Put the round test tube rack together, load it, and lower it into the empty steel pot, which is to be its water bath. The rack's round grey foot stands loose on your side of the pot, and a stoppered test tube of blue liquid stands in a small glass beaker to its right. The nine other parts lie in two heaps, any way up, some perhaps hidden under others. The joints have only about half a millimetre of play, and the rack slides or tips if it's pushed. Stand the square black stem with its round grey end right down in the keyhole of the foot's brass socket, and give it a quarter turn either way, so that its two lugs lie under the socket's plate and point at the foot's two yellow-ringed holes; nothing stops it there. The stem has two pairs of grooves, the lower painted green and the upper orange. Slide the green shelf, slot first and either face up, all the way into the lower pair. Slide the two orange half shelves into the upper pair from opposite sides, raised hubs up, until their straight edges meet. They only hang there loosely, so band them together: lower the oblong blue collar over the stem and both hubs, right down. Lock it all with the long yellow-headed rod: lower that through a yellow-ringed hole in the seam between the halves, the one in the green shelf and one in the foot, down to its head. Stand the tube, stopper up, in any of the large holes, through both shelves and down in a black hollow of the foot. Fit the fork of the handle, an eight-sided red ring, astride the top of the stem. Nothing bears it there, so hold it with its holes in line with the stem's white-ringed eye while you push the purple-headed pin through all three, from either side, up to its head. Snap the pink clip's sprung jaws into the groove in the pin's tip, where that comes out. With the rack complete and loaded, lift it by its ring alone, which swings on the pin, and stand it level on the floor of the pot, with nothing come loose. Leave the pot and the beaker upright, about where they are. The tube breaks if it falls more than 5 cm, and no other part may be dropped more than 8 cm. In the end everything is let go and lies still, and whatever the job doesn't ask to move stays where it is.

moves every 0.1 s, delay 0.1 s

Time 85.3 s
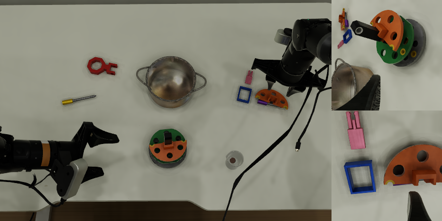C568 R572704347499600494593499463039 L471694305582556511459571443092

R499501503
R499501502
hold
hold
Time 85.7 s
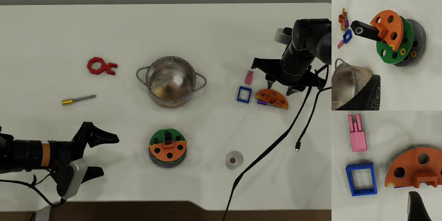C568 R572704348499600496593499463039 L471694305582556511459571443092

hold
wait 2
R500506499501500501500
R501512499502500502500
R501519498503501503500
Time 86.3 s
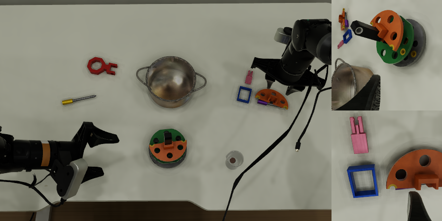C568 R572705348498600497593500463039 L471694305582556511459571443092

R502524497503501503500
R503523497502501502500
R502521498
R502517498
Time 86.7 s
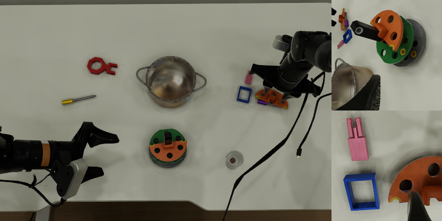C568 R572712348496600500593504462039 L471694305582556511459571443092

R501513498
R501508498
R501504498
R501502498500500501495
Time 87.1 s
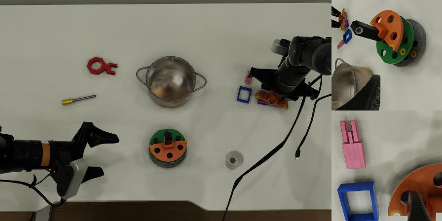C568 R572715348496600501592504462039 L471694305582556511459571443092

R501501498500500501495
R502501497500500500492
R502501498500501500492
R502500499500501500492
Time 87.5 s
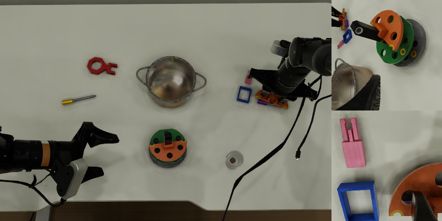C568 R572716348495600501593505462031 L471694305582556511459571443092

R501499500500501500492
R501499500500501500492
R500499500500500500492
R500499500500500500495
